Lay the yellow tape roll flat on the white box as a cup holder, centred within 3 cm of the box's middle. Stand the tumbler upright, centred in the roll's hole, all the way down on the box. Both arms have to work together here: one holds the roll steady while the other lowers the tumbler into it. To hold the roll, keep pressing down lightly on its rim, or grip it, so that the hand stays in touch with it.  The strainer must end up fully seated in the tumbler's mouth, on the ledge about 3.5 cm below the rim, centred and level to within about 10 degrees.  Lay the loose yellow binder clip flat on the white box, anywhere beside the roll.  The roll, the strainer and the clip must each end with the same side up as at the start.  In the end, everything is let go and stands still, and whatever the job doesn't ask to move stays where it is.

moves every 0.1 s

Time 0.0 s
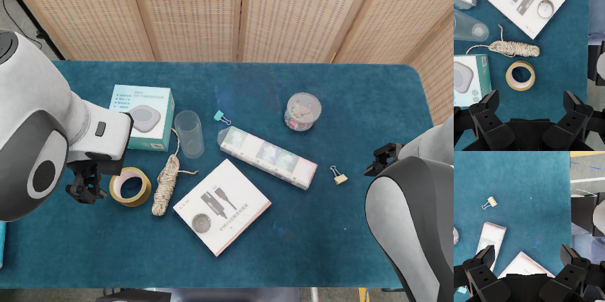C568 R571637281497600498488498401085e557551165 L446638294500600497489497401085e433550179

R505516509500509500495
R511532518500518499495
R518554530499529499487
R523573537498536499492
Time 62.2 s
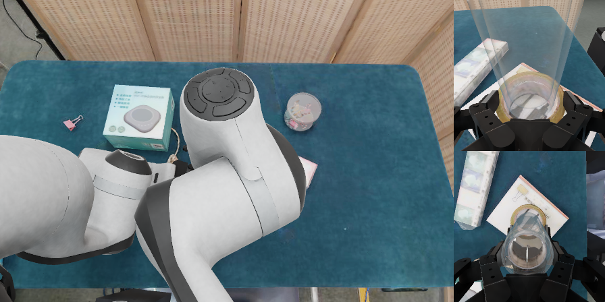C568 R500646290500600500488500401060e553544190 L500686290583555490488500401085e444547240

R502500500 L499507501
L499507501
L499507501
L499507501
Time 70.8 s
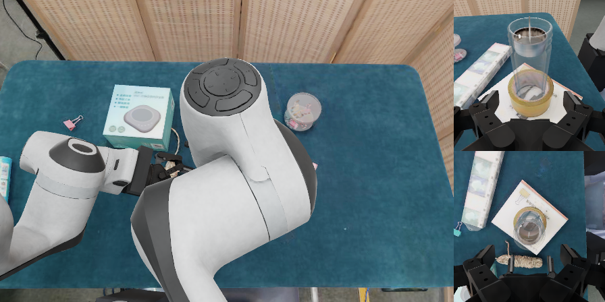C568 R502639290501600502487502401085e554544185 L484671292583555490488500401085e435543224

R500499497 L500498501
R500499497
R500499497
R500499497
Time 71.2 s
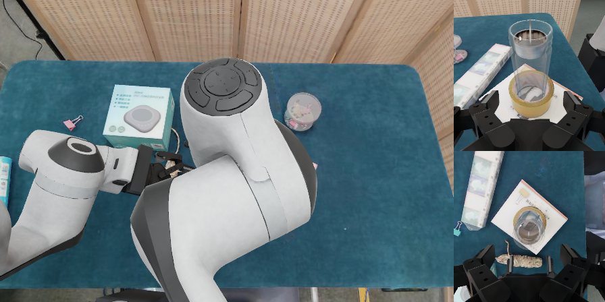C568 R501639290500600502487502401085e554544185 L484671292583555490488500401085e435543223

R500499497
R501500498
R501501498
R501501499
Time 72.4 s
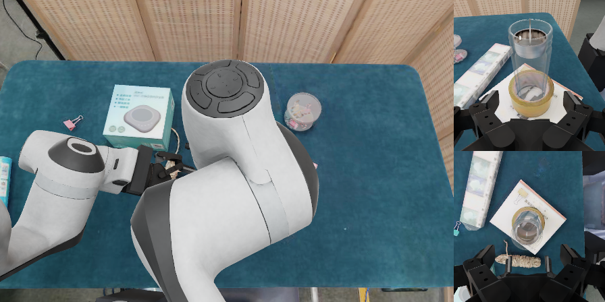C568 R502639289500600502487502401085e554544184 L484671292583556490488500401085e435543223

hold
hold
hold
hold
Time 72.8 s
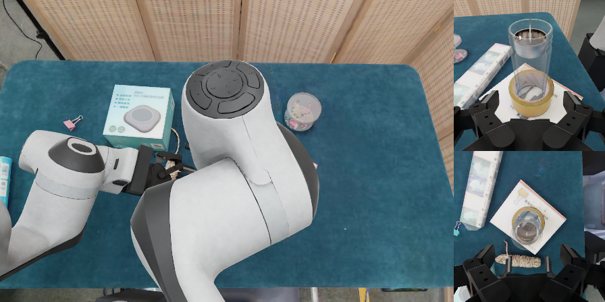C568 R502639289500600502487502401085e554544184 L484671292582556490488500401085e435543223

done
